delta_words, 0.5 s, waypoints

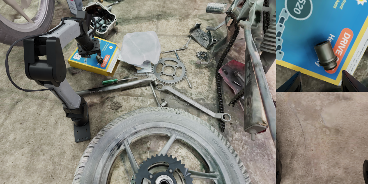R 197 470 -420, 48 87 10, 22 -1 -98, 98. L -231 662 657, 9 95 30, 97 -14 18, 50. Camera 779, -1 84 54, 100 1 0

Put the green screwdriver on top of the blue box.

R right 0 tipaway 0 open 1 L right 20 up 12 near 45 tipaway 2 cw 40 tipleft 2 close 3
